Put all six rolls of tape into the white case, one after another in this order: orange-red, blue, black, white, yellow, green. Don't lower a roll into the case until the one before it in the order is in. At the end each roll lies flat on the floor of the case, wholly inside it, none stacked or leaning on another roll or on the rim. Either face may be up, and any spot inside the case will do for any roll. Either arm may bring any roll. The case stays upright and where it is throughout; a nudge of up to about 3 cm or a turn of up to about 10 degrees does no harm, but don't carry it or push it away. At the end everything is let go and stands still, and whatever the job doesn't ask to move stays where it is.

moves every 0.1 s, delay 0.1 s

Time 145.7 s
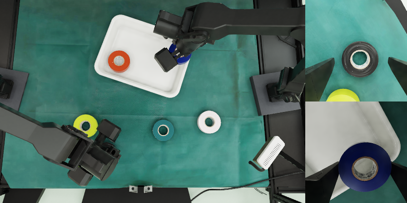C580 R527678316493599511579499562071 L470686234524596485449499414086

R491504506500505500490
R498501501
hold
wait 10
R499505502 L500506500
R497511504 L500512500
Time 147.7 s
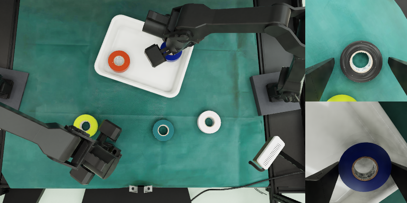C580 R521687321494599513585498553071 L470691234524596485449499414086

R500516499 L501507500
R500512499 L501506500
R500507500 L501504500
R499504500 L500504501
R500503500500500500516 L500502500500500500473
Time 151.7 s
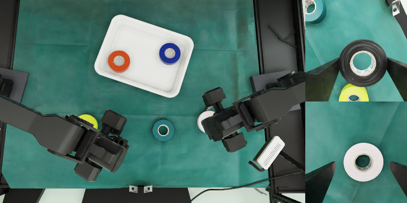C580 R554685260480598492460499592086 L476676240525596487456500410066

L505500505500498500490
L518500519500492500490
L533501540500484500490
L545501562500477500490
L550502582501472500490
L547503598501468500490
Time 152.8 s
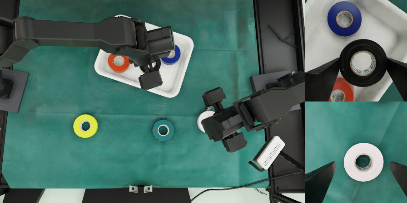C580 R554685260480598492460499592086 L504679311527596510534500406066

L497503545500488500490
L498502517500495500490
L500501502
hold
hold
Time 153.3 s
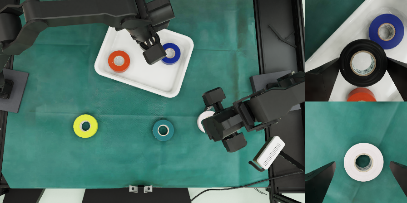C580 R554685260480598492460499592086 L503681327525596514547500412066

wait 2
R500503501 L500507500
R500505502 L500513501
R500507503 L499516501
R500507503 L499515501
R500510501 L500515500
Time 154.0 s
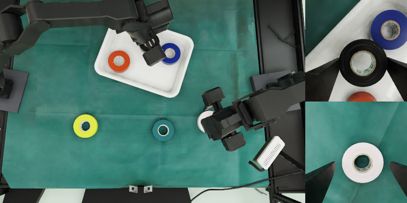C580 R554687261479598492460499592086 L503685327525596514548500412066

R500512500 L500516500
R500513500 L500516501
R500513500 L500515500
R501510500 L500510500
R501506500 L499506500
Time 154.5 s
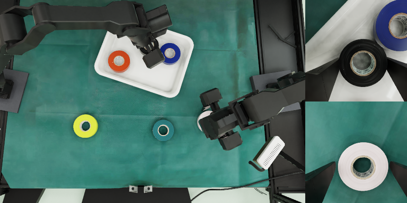C580 R554692261480598492460499592086 L503692327525596514548500412066

R500503500500500500478 L500502500500501500516
R501502500500500500478 L500501500500501500516
R501501500500501500490 L500500500500500500512
R500500500500500500493
R501501500500500499492
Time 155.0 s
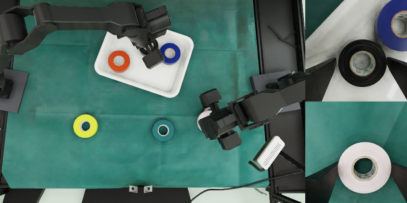C580 R554694261479597492460499592073 L503693327525596513547500412080

R501500500500500499492
hold
R500478501 L500478500
R500454500 L500457500
R484452503 L482453494500500499506
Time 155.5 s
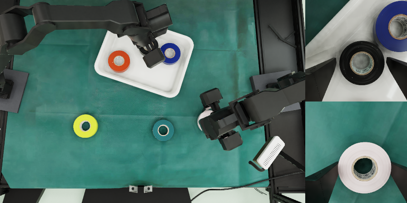C580 R554691261479598492460499592073 L503692327525596513547500412080

R467462506500499500490 L461461488500500500506
R463466508 L452466485
R468467508 L452466486
R483481505 L472479492
R494493502 L491493497
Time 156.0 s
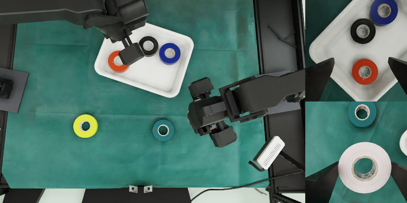C580 R541670264480598492459499591072 L486668321525596513547500412086

hold
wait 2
L499503490500503501500
L497509466500511502500
L491516434499521504500
L481521410499530506500
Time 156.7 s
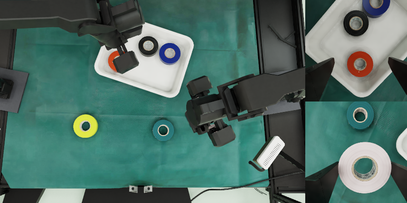C580 R540670264481598492459500591072 L484670312524596511539501408086

L466526399499535507500
L451528401500538507500
L442527413500537507500
L440524431501533506500
L449519452501526505500
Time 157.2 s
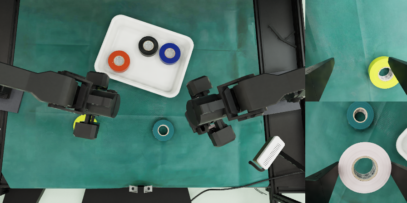C580 R540670264481598492459500591072 L463682266515599497479500402086

L467512474501516503500
L487504491500506501500
L497501498
hold
hold
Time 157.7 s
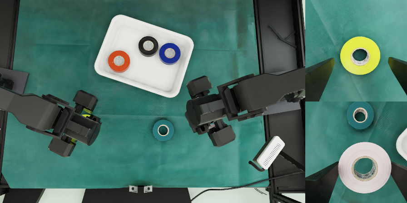C580 R540670264481598492459500591072 L452686256511599495460499408086

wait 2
R496500502
R485499506500499499490
R469497513
R455498523500498500490
R446501532
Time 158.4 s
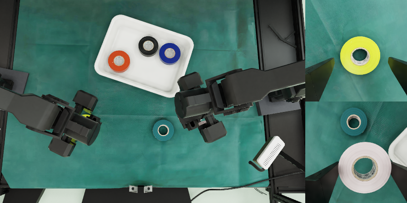C580 R534669267482598491458500591072 L452686256511599495460499408086

R442506543500498500490
R443510551
R449514556500498501490
R457517558
R466518554500498501490
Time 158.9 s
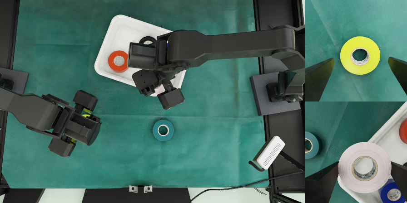C580 R505675291482598490456501590072 L452686256511599495460499408086

R477515543
R486509526
R494503510
R499500502
hold
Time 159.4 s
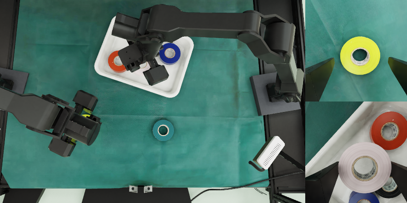C580 R496680306482598489455501589072 L452686256511599495460499408086

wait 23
R500506499 L500504500
R500513500 L500509501
R500516500 L500511501
R500516500 L501510500
R500516500 L500510501
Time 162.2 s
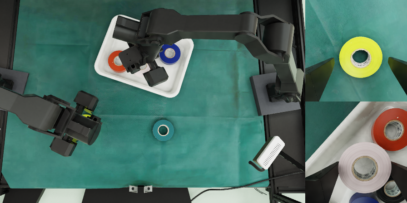C580 R496684306482598489454501589072 L452689256511599495460499408086

R499516500 L500511501
R499515500 L500511501
R500512500 L500509501
R501508500 L500505500
R500505500 L500504500
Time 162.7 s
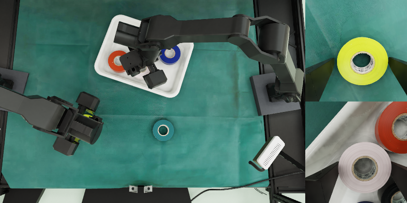C580 R496691306482598489454501589072 L452693256511599495460499408086

R500503500499500500515 L500503500500500500478
R500501500500500500515 L500502501500500500478
R500501500500500500511 L500500500500500500490
L499500500500500500492
L499501500500500500492
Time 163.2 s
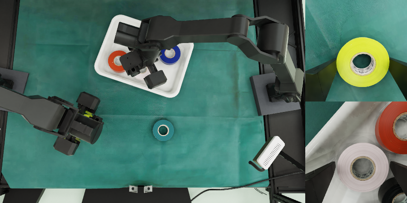C580 R496692306481598489454501589086 L452694256511599495461499408073

L499501501500500500492
L500500500
hold
R501479500 L500477500
R501457500 L501454500
R519452497 L483450508
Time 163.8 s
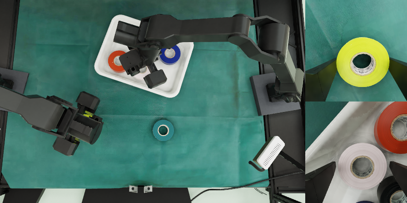C580 R496690306481598489454501589085 L452692256512599494460499408073

R539460494 L463460516
R548465492 L454466520
R548464492 L455465520
R529479495 L474478512
R510493498 L491492504
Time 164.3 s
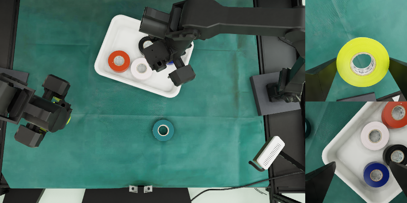C580 R514668303481598489454501589085 L435669263511599495460499408073

hold
hold
hold
R497502493
R493509476500499498500
R490519453500499496500
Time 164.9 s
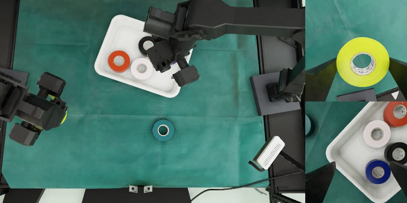C580 R515667301481598489454501589085 L434668264511599495460499408073

R490525434501499496500
R494529422502499496500
R500530419502499497500
R507527426502500498500
R510522440502500498500
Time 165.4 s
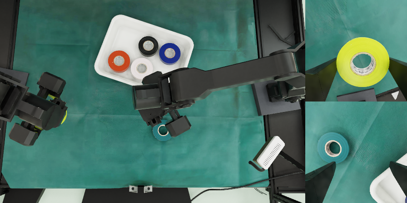C580 R513680266488599491451502587085 L434668264511599494460499408073

R508514463
R503506486
hold
hold
hold
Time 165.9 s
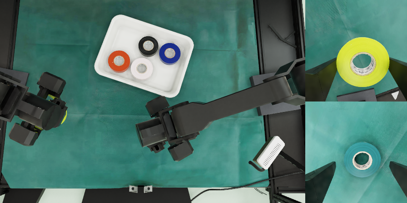C580 R516685253489599493452501588085 L434668264511599494460499408073

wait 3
L505499502500499500490
L518497506500494500490
L536495514500488500490
L552495526500483501490
L564497539500479500490
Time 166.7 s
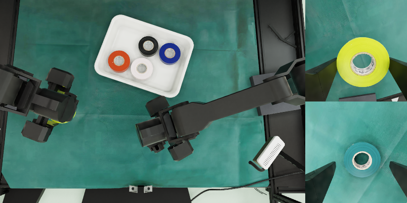C580 R516685253489599493452501588085 L444667268512599496471499404073

L570502554500476500490
L568508569500474500490
L561514582500473500490
L551519589500475500490
L538523589500477500490
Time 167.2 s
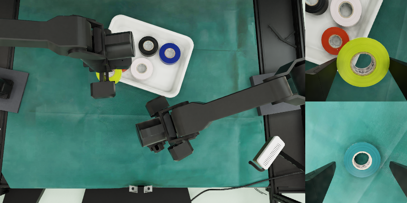C580 R516685253489599493452501588085 L475671301512599501513499401073

L524523580500480500490
L513519563500485500490
L506512539500491500490
L502505516500496500490
L500501502
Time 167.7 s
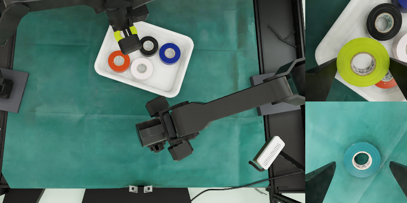C580 R516685253489599493452501588085 L484680332511599504540499408073

hold
hold
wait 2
R500504499 L500506501
R500507500 L500512500
R500510500 L500515500
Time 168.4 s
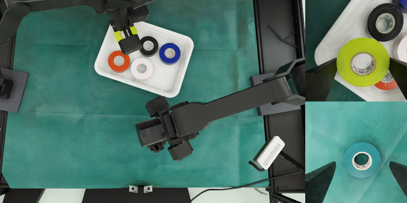C580 R516686253489599493452501588085 L484682332511599504540499408073

R500511501 L500516501
R500511501 L500516501
R501510500 L500516501
R500509500 L500516501
R500509500 L500514501
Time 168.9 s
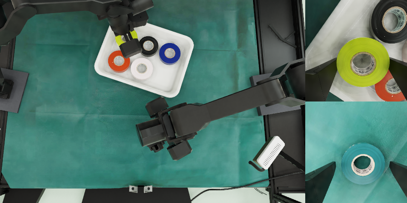C580 R516691253489599493452501588085 L483689332511599504540499408073

R500507500 L500510500
R500505500 L500506500
R500502501500500500472 L499503500500500500514
R500501500500500500472 L500501500500500500514
R500501500500500500485 L500501500500501500511
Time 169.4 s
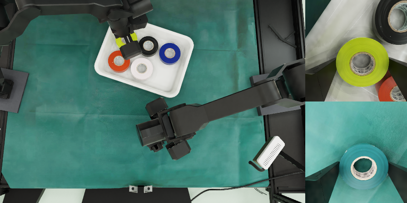C580 R516694254489599493452501588069 L483693332511599504540499408082

R500501500500500500492
R500501500500500500492
R501500500500500500492
hold
R500477500 L500479499
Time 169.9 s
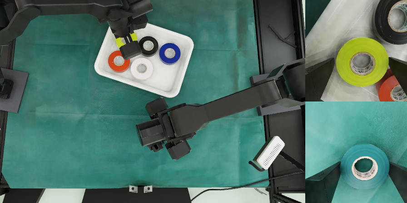C580 R516694254489599493452501588066 L483693332511599504540499408085

R500455500 L500457500
R495450517 L482452493
R494461534500502500490 L462460484
R494467539500503500490 L455465481
R496466532 L455466481
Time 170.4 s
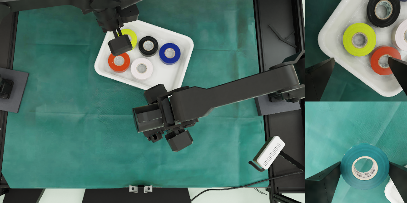C580 R514678260489599494453500588066 L477677329511599504540499408085

R497466528500502500490 L454465481
R497467529 L454465481
R498479517 L473480489
R499492505 L491494496
hold
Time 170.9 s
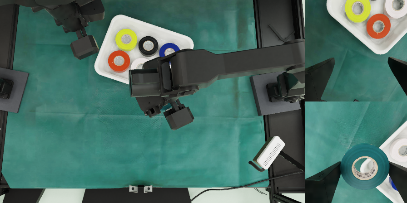C580 R512663274489599494456500590066 L457660320512599504540499408085

hold
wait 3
R499511516500502500490
R500534553500504500490
R508553581500506500490
R513545570500505501490
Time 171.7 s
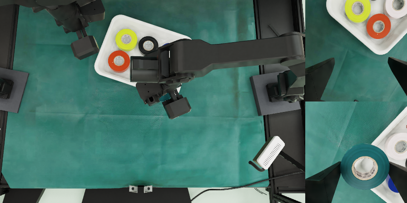C580 R513671287489599494459501591066 L457660320511599504540499408085

R508521532
R500503505
R499499499
hold
hold
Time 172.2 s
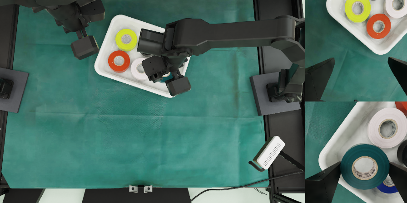C580 R515680300488599494462501593066 L457660320511599504539499408085

hold
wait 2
R500506499
R499512499
R500515500
R500515500
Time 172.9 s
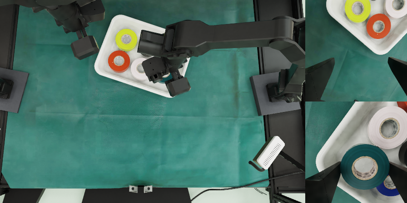C580 R515683300488599494462501593066 L457660320511599504539499408085

R500515500
R500516500
R500516500
R500514500
R501510500
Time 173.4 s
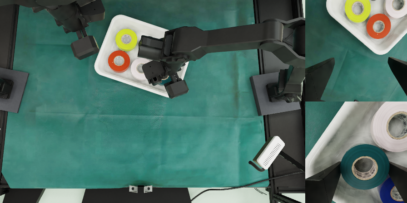C580 R515690300488599494462501593066 L457660320511599504539499408085

R500505500
R500502500500500500516
R500501500500500500516
R500501500500500500512
hold
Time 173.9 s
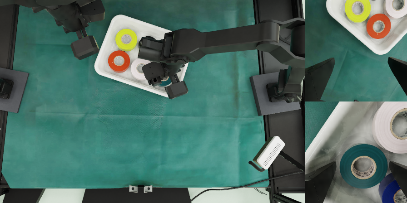C580 R515692300488599494462501593083 L457660320511599504539499408085

hold
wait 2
R500478500
R500457500
R520452497500500500505
R540461494500500500505
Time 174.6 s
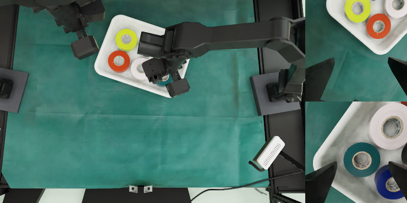C580 R516682300488599494462501593082 L457660320511599504539499408085

R550466494
R549465494
R550465494
R550465493
R550465493
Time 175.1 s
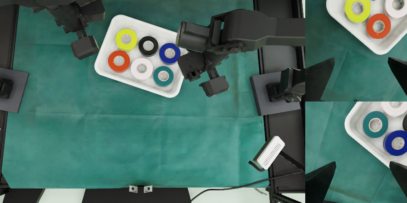C580 R540663297488599494462501593085 L457660320511599504539499408085

R549465494
R548465494498500506500
R547465493495500513500
R528480496496499509500
R509494498499499503500
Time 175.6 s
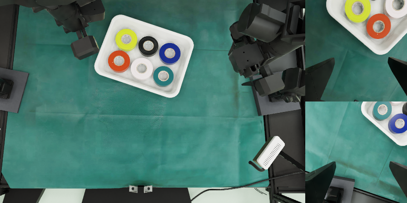C580 R563646294478597490462501593085 L457660320511599504539499408085

hold
hold
hold
hold
hold
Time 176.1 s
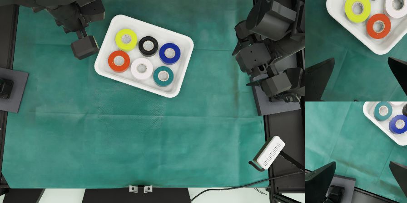C580 R564645294477597490462501592085 L457660320511599504539499408085

hold
hold
hold
hold
hold
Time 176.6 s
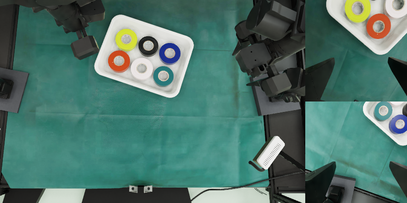C580 R564645294477597490462500592085 L457660320511599504539499408085

hold
hold
hold
hold
hold
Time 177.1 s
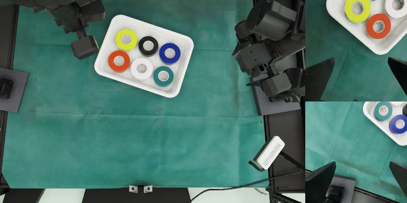C580 R564645294477597490462501592085 L457660320511599504539499408085

done
